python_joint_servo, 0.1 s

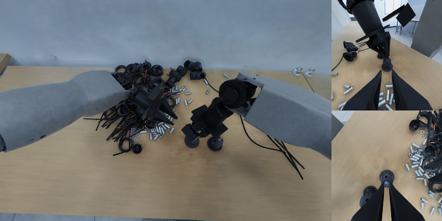R joints -32 -29 69 91 22 -10 74, 392 35 77, -28 31 -91, 75 66 -1, 11. L joints 39 42 -78 -66 43 -34 77, 434 117 96, -44 -86 -27, -89 46 -1, 24. Torso joints -171. Base. Head 0 62. Camera 247 122 573, 42 4 -91, 8 -100 -1
right.servo_j([-0.562, -0.511, 1.210, 1.585, 0.382, -0.170, 1.284])
right.gripper.move(0.011)
left.servo_j([0.677, 0.734, -1.368, -1.154, 0.754, -0.600, 1.342])
left.gripper.move(0.024)
torso.move(-0.171)
base.move(0.000, 0.000, 0.000)
head.move(0.000, 1.089)

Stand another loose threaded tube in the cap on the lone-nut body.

right.servo_j([-0.564, -0.510, 1.217, 1.589, 0.402, -0.185, 1.283])
right.gripper.move(0.000)
head.move(0.000, 1.090)
